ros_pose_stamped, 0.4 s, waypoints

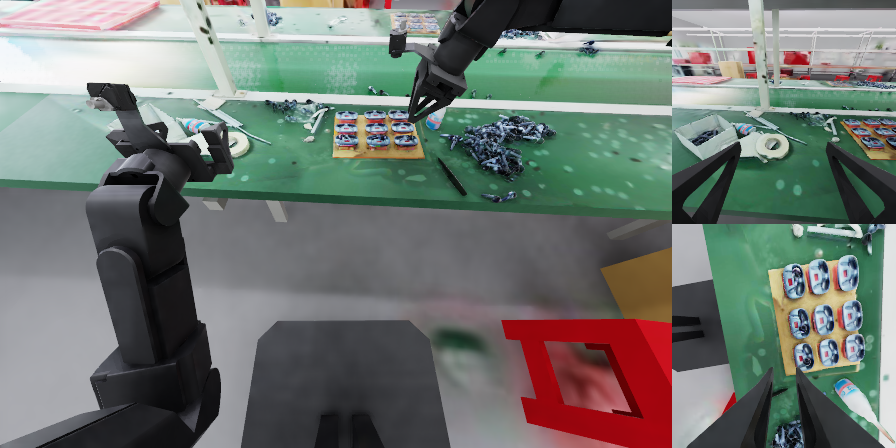R 619 -129 113, 6 29 -95, 99 -17 1, 25. L 530 264 142, 100 -1 -8, -1 -100 0, 99. Base. Camera 217 27 368, 50 0 -87, 0 -100 0
right_pose: {position: {x: 0.6194, y: -0.1287, z: 0.1130}, orientation: {x: -0.755, y: -0.638, z: -0.118, w: 0.094}}
right_gripper: {position: 0.0251}
left_pose: {position: {x: 0.5305, y: 0.2635, z: 0.1417}, orientation: {x: 0.736, y: -0.002, z: 0.677, w: 0.004}}
left_gripper: {position: 0.0992}
base: {forward: 0.0000, left: 0.0000, turn_left: 0.000}

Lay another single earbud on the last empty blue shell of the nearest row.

right_pose: {position: {x: 0.6086, y: -0.1224, z: 0.1166}, orientation: {x: -0.761, y: -0.628, z: -0.125, w: 0.107}}
right_gripper: {position: 0.0259}
left_gripper: {position: 0.0984}
